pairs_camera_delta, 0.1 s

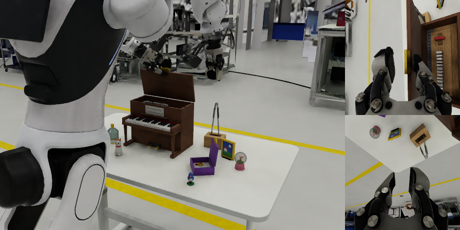R 164 -139 1223, 16 92 36, -40 -28 87, 26. L -26 -190 1370, 82 55 16, -43 77 -48, 34. Camera 565, 0 -95 -31

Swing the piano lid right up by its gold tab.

R: position x=-7 y=+3 z=+5 rotation rx=+0.0 ry=-1.5 rz=-0.5 grip=+1 | L: position x=+12 y=-11 z=+23 rotation rx=-2.0 ry=-1.4 rz=+1.0 grip=-1
